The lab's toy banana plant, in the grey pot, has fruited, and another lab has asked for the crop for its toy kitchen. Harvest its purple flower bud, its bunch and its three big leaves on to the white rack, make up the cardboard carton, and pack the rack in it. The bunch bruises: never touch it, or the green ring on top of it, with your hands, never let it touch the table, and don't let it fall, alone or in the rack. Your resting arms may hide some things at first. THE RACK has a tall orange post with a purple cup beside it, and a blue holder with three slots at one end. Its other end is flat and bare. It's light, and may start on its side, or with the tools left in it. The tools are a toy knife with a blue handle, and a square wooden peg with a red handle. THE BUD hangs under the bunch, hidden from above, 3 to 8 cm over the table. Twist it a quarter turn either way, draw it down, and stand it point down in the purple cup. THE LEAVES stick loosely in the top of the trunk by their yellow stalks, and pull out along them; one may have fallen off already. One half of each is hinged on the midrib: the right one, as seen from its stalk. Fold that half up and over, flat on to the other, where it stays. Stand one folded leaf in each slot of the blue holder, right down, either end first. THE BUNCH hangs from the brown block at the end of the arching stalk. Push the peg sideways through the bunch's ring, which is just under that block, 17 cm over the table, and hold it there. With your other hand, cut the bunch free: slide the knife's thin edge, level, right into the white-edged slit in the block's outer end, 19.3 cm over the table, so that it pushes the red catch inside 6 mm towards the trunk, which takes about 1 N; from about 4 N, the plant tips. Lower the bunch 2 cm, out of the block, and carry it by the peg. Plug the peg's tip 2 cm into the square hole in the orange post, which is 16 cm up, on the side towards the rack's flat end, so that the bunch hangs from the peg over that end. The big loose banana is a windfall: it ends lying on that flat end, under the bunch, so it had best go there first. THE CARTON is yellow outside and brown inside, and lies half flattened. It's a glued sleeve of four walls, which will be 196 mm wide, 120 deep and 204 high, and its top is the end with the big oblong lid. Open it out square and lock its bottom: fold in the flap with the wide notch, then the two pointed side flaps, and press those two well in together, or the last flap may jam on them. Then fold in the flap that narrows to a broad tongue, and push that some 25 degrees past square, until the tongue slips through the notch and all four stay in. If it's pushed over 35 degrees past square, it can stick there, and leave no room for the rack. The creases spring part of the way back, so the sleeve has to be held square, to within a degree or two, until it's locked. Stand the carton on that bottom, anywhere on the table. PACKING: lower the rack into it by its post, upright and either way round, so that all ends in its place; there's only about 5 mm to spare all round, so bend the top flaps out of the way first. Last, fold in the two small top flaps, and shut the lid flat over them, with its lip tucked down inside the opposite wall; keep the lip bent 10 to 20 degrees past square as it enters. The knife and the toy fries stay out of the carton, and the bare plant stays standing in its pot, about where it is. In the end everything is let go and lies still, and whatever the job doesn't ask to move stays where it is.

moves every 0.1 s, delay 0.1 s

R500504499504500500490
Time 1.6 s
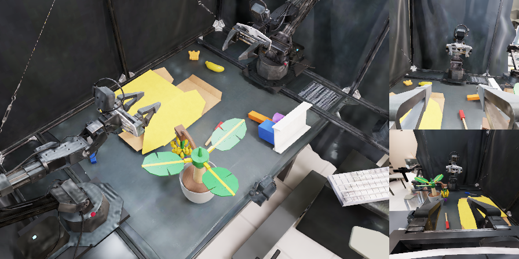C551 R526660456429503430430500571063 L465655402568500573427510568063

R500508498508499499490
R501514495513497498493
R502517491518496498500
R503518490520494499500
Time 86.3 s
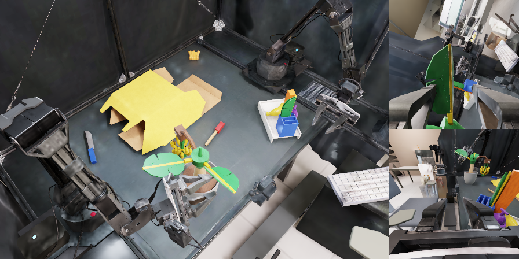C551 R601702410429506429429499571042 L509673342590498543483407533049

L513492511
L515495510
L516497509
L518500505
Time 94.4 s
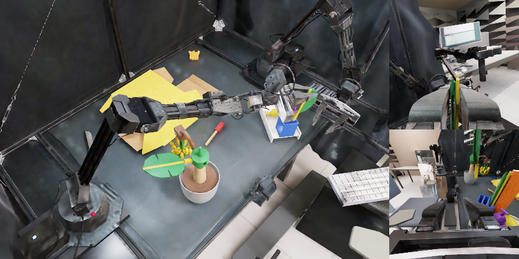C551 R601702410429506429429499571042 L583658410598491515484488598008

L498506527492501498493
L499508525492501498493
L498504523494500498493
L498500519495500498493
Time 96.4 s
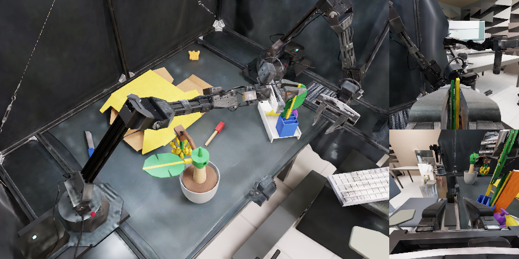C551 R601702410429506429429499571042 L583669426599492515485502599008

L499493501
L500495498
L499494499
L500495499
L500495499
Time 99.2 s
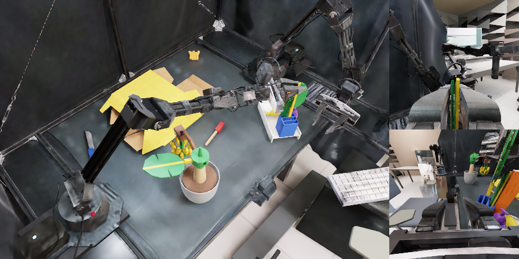C551 R601702410429506429429499571042 L583668426598486512487501599008

L500524503497500503493
L500523502497500503493
L500523502497500503493
L500523502497500503493
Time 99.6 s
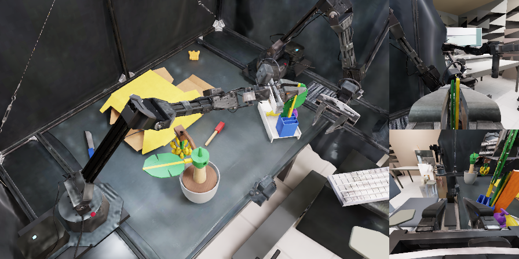C551 R601702410429506429429499571042 L583669426598487512488501599008

L501518501498500502493
L500511502
L500505500
hold
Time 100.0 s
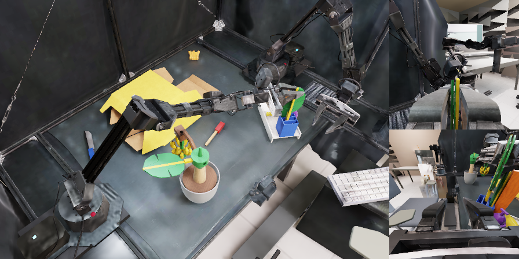C551 R601702410429506429429499571042 L583674426599489513487502599008

hold
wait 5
L499506500
L499509500
L498510500
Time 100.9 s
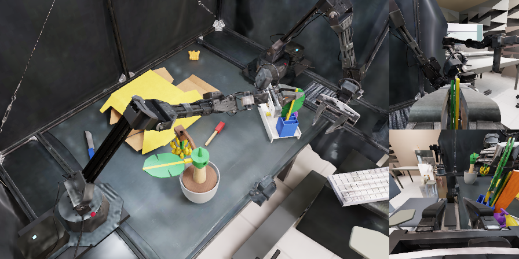C551 R601702410429506429429499571042 L583675426599489513487502599008

L499507500
L499506500
L499506500
L499508500
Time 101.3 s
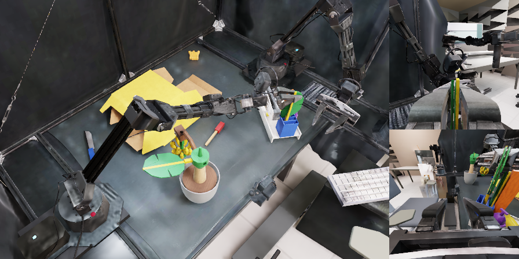C551 R601702410429506429429499571042 L582678426599489513487502599008

L498509501
L498506500
L499504500
hold
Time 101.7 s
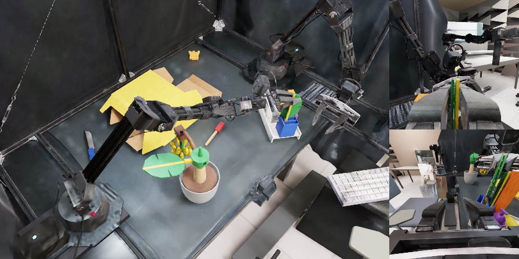C551 R601702410429506429429499571042 L582680426599489513488502599008

hold
hold
L500499501500500500514
L500500501500500500508
L500499500500500500505
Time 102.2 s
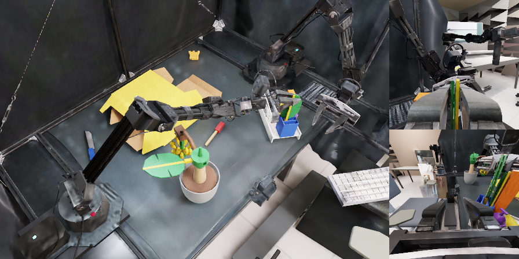C551 R601702410429506429429499571042 L582681426599489513488503599013

hold
hold
hold
hold
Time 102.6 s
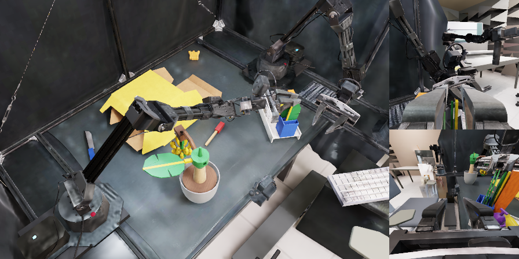C551 R601702410429506429429499571042 L582681426599489513487502599016

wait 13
L496492499
L492483499
L490475497500499500500
L490468497500497501500
L493473494497493507533
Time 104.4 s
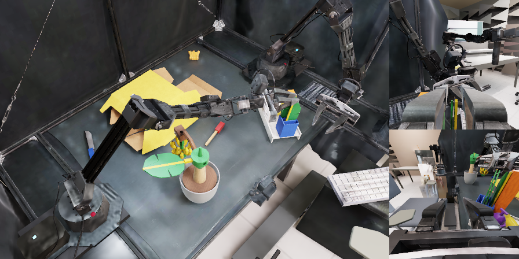C551 R601702410429506429429499571042 L580679426599491514487503599016

L497478490495489511533
L495480486493486514521
L493481481493487514500
L485479482492487514500
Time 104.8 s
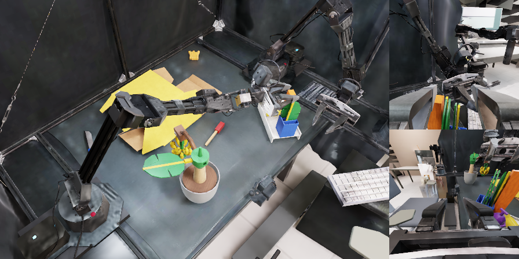C551 R601702410429506429429499571042 L576674426596507528471507596048

L476479489491486514500
L468480491490486514500
L464482491488487514500
L475487490491492509500
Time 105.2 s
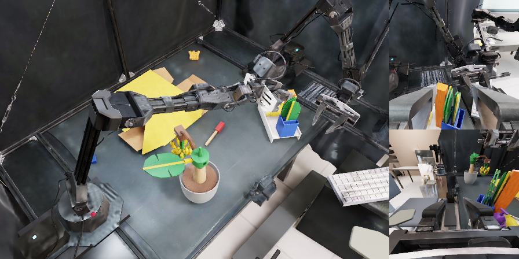C551 R601702410429506429429499571042 L567669424586528542454511588048

L474487491494493508500
L470490490493494510500
L470488491492494509500
L468488490491495508500
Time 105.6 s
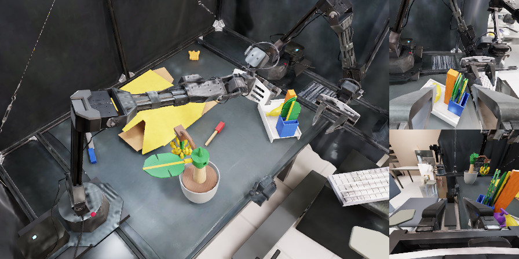C551 R601702410429506429429499571042 L556665423577542547443514581048

L465491491490495508500
L461491492489495508500
L459493494488495507500
L458493495488495507500
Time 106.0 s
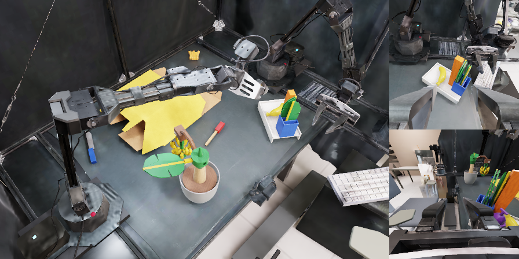C551 R601702410429506429429499571042 L544662420570555545437519575048

L457495495488496507500
L470497495492498506500
L470499494491499505500
L467501491490499505500
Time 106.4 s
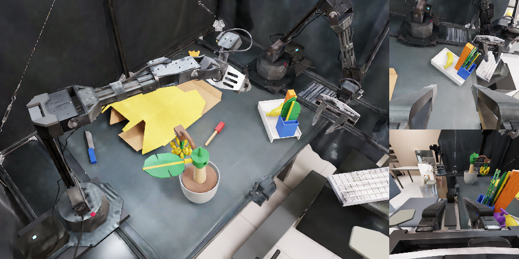C551 R601702410429506429429499571042 L531659418564565541432524569048

L460499491488498506500
L470500494491499505500
L470503492490500504500
L467504490489500504500
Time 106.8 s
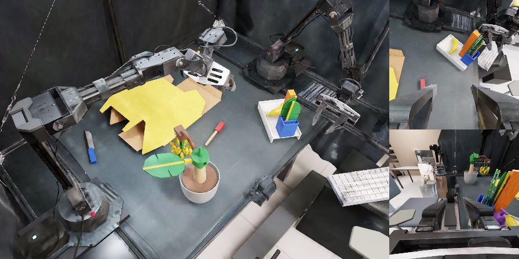C551 R601702410429506429429499571042 L519658415560573533429528565048

L461504488487500505500
L471504492491500504500
L472507489490501503500
L469510486488502503500
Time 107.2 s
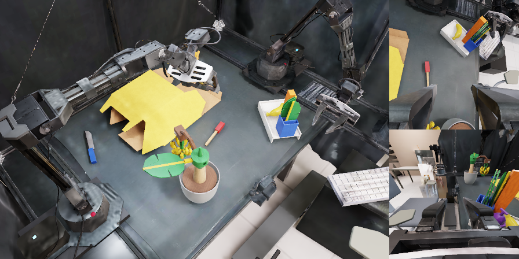C551 R601702410429506429429500571042 L507658412557578524428534560048

L463510484486502503500
L472508490489501503500
L474510488488502502500
L472514484486503502500
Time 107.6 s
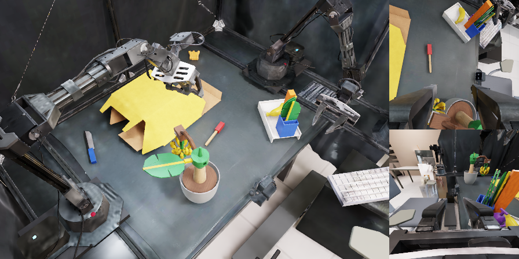C551 R601702410429506429429500571042 L496659407556582513428540556048

L466515482484503501500
L466518482483502500500
L467519480482503499500
L471519481483503499500
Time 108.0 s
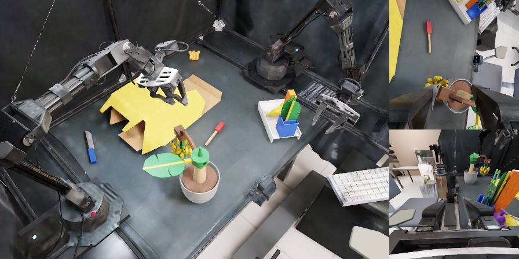C551 R601702410429506429429500571042 L484662401556583497429550550048

L473520480482503498500
L474521477481502496500
L479519481484502496500
L479520480483501495500
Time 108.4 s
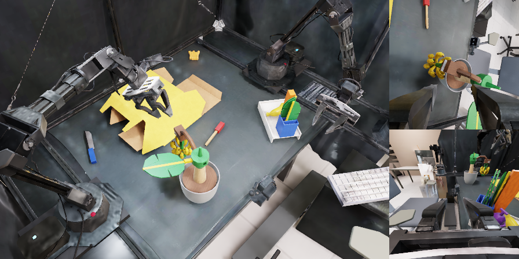C551 R601702410429506429429500571042 L474668394559579480432561541048

L479522477480501493500
L484517482484501494500
L486516481483500493500
L486517476481500491500
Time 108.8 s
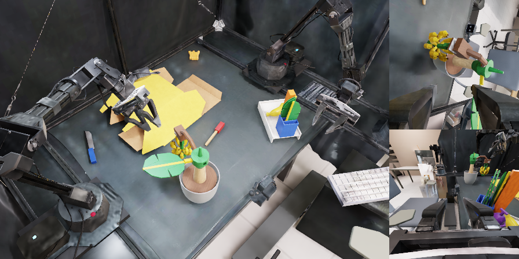C551 R601702410429506429429500571042 L467673387564570467436572529048

L484518472478498488500
L486515473479497487500
L493510481485498490500
L495507483486498490500
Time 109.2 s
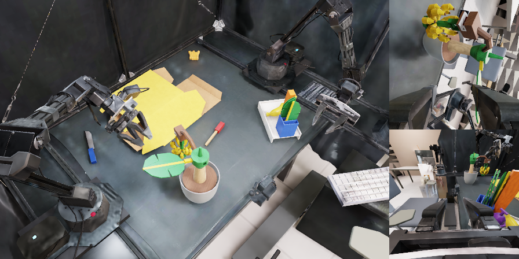C551 R601702410429506429429500571042 L462678379572554457445583511048

L496506483486498490500
L496506485486498490500
L498504489489499493500
L499503491490499493500
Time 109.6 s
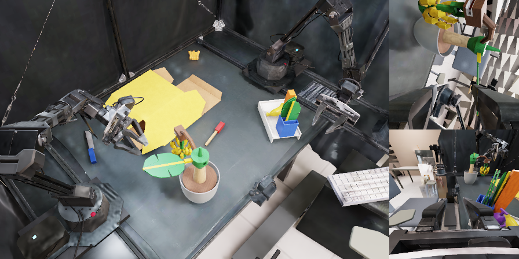C551 R601702410429506429429500571042 L460680373578542454453588500048

L499502491491499493500
L499502491491498493500
L499502491491498493500
L499502491491499493500
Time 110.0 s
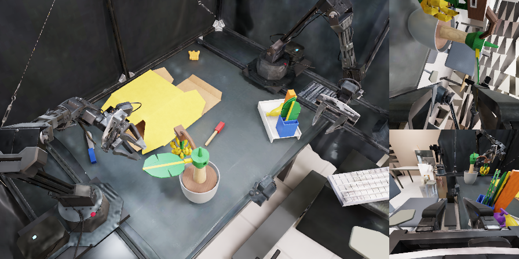C551 R601702410429506429429500571042 L459680370581534453458590493048

L499501492491499493500
L500500495493499494500
L500500497494500496500
L501500498496501497500
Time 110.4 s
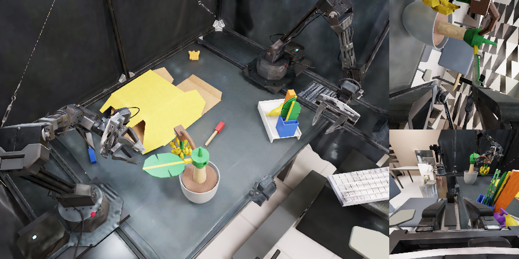C551 R601702410429506429429500571042 L459681368584528453462592487048

L501500499496501497500
L501500499496500497500
L512504493496500497500
L523507485497500497500
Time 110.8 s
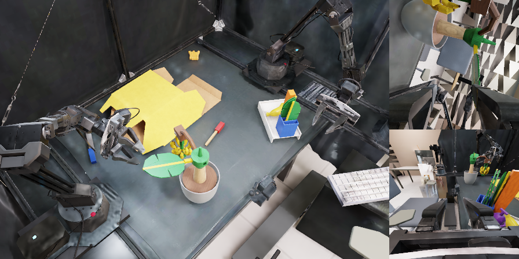C551 R601702410429506429429500571042 L459681368584526453463592485048

L529508482
L530507482
L522498489
L515489496
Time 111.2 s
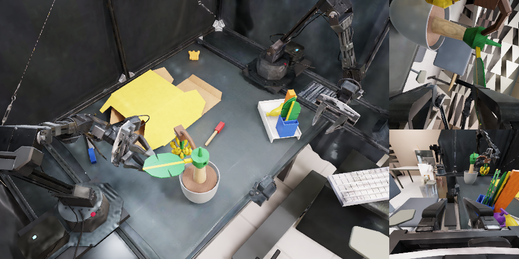C551 R601702410429506429429500571042 L468683363585524453465592484048

L510483500
L509480502
L509481502
L509482501
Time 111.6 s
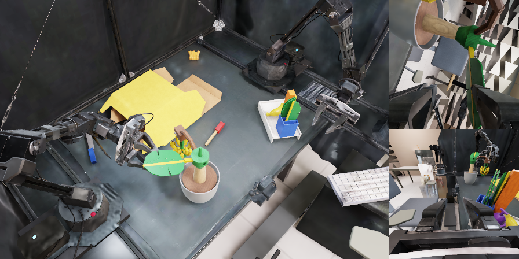C551 R601702410429506429429500571042 L471679362585524453464592482048

L509483499
L509483499
L509485497
L509486496
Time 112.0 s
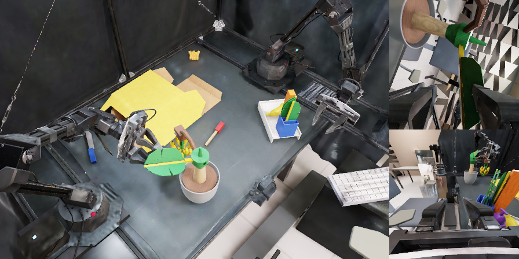C551 R601702410429506429429500571042 L474674362585524453464592482048

L509488493
L509490491
L508493489
L507496487
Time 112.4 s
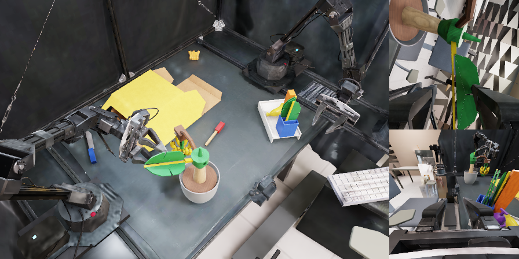C551 R601702410429506429429500571042 L476671359585524453465592483048

L504499486
L501502484
L498503485
L496502484
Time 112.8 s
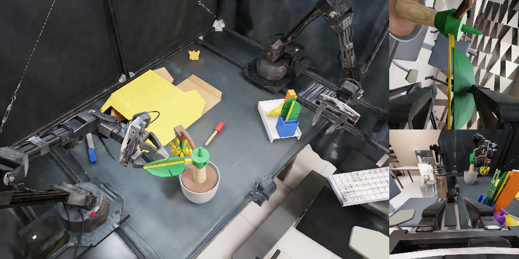C551 R601702410429506429429500571042 L477671355585524454465592484048

L493499486497507499500
L491496487495511498500
L491496491495511499500
L493495496496509499500
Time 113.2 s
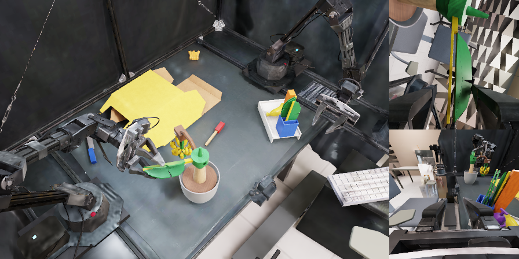C551 R601702410429506429429500571042 L474671350582522447465592484048

L494494497497509499500
L494494498497509498500
L494494499497509498500
L494494500498508498500
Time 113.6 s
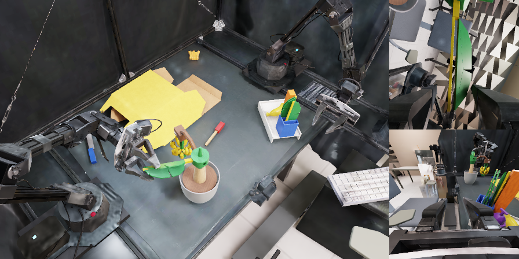C551 R601702410429506429429500571042 L472669348576518437464592483048

L496495501499505499460
L499497502499502499460
L500498504500501500466
L501499504500500500485
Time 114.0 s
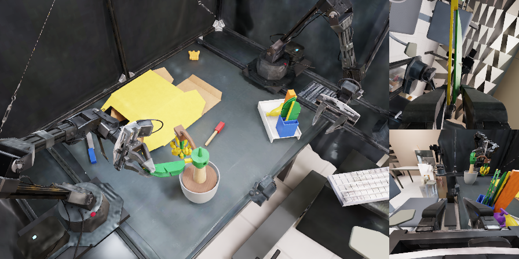C551 R601702410429506429429500571042 L470668347572516433465592484012

L501499504500500500494
L501499504500500500494
L501499503500500500494
L501499503
